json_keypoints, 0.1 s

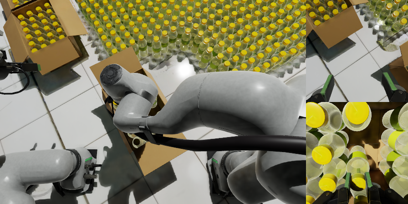R 267 94 170, 0 0 -100, -87 -50 0, 30. L 349 446 403, 48 1 -88, 1 -100 0, 91. Camera 59 -45 929, 28 4 -96, 1 -100 -4
{"right": {"points": [266.2, 93.4, 289.5, 288.2, 105.9, 169.6, 244.8, 81.1, 169.5]}, "left": {"points": [290.8, 444.7, 507.8, 349.4, 390.2, 402.6, 348.1, 501.0, 402.7]}}

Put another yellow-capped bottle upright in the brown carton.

{"right": {"points": [267.3, 91.6, 286.6, 295.9, 107.8, 166.7, 239.4, 75.6, 166.5]}}
